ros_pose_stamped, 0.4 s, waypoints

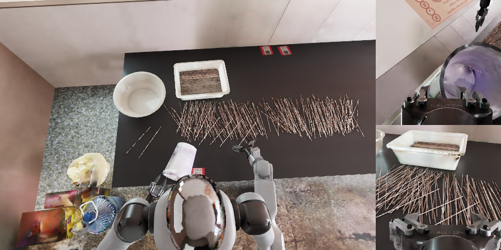R 421 -333 159, 78 20 -59, 26 -97 2, 101. L 191 173 149, 85 -53 2, -37 -62 -70, 52. Camera 52 12 1389, 37 -1 -93, -4 -100 -1
right_pose: {position: {x: 0.4208, y: -0.3329, z: 0.1588}, orientation: {x: -0.883, y: -0.122, z: -0.451, w: 0.050}}
right_gripper: {position: 0.1010}
left_pose: {position: {x: 0.1910, y: 0.1733, z: 0.1493}, orientation: {x: -0.553, y: 0.431, z: -0.709, w: 0.076}}
left_gripper: {position: 0.0515}

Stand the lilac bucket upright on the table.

left_pose: {position: {x: 0.2451, y: 0.1414, z: 0.1512}, orientation: {x: -0.548, y: 0.435, z: -0.710, w: 0.071}}
left_gripper: {position: 0.0496}
